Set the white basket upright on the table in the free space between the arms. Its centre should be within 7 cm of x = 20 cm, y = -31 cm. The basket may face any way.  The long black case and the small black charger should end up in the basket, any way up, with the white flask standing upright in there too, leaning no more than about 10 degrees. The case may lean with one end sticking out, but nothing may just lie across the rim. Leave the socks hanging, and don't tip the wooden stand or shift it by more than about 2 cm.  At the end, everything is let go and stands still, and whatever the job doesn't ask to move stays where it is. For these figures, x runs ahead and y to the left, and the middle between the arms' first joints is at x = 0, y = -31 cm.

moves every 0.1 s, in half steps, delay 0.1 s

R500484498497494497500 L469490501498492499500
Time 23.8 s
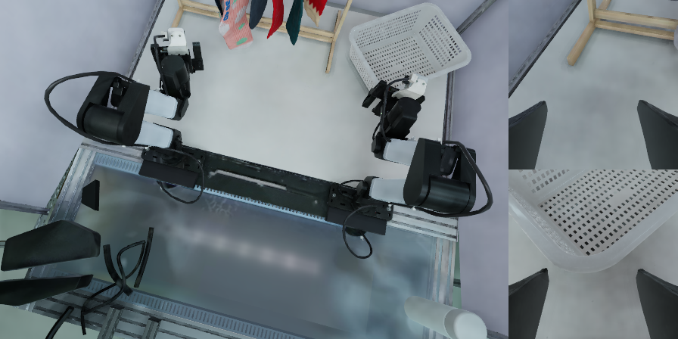C575 R602697367529524593594510468088 L437690401486511598599509514088

R499468496492490492500 L438480501493486498500
R501444496486480485500 L397462491491476496500
R504418499482470478500 L372446482490470494500
R510420506471458468500 L373450455484470492500
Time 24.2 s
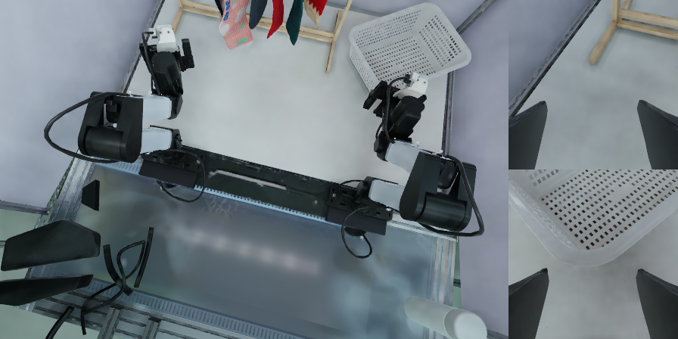C575 R603693365526527593596506472088 L426686400475512596597508524088

R509444502460448463500 L382468430476474487500
R512476505446436458500 L400488403471474482500
R514490507442428457500 L414496385470474479500
R519498512441420455500 L427508372471468476500
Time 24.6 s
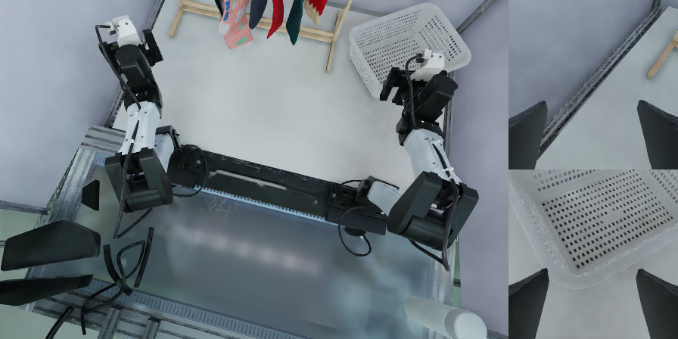C575 R608681368513537592599487491088 L403675389455515588589506544088

R521498511443416454500 L431514365475464473500
R527504510445412454500 L430516359479454474500
R533506508445412454500 L429518355481448474500
R541514506448412455500 L436510351486442477500
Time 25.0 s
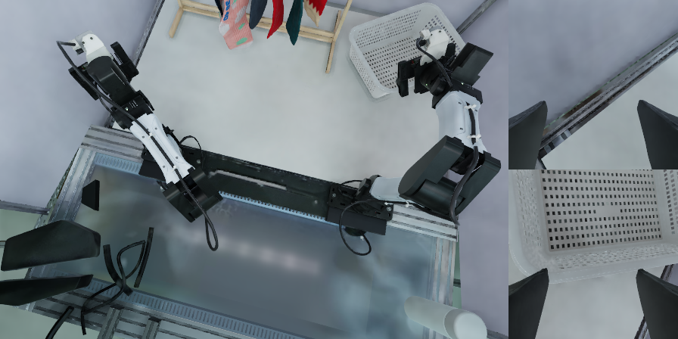C575 R616679373495560580590469530088 L387673367434525571574503567088

R546522501446412456500 L442500348491440482500
R551526498446412458500 L457494344495436487500
R554526495446412458500 L467490341498434490500
R560526491444414456500 L479488342499430496500
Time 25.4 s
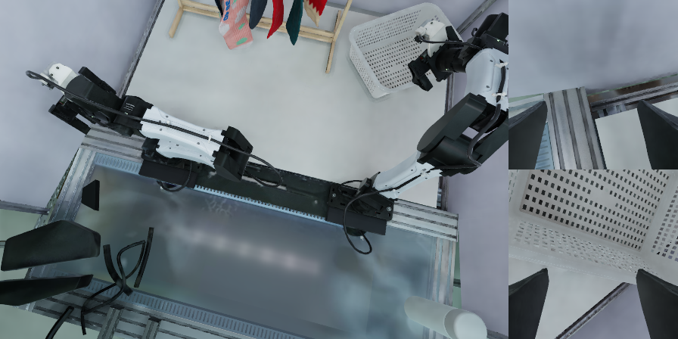C575 R626681379483579558563463568088 L376675339414536537540500592088

R562526485441414455500 L486486343500428500500
R552524477445424462500 L489490346497426503500
R540520469451434469500 L487494349495426505500
R517512461462454481500 L477506357492424510500
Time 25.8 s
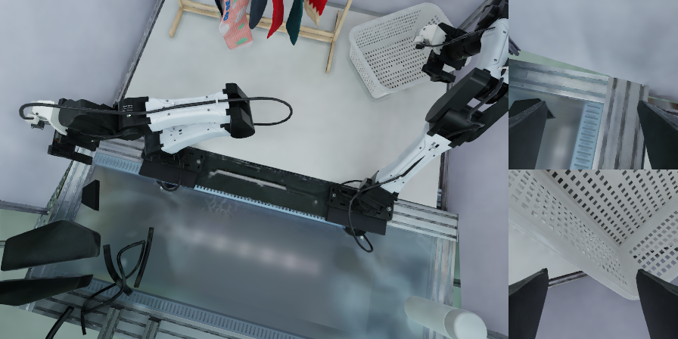C575 R637685383486593533527471592088 L373676313408539498498500600088

R503502464475470490500 L464518356489420513500
R494496468483482496500 L462532371488414519500
R493494479490488500500 L464526379487410530500
R494492485492492500500 L476504405487416538500
